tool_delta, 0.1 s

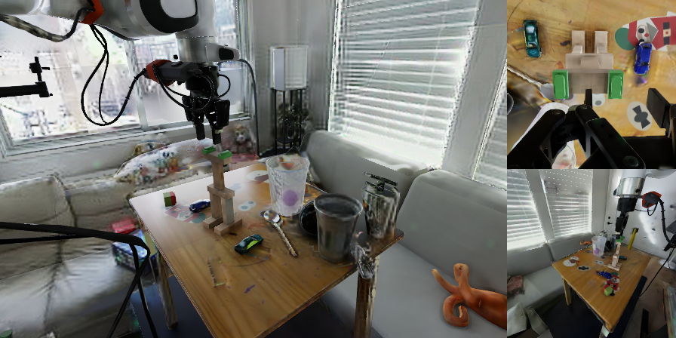R -114 188 645, 1 100 2, -74 -1 67, 56. Camera 416, -1 39 92, 100 4 0

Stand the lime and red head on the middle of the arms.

R501535470501508506501
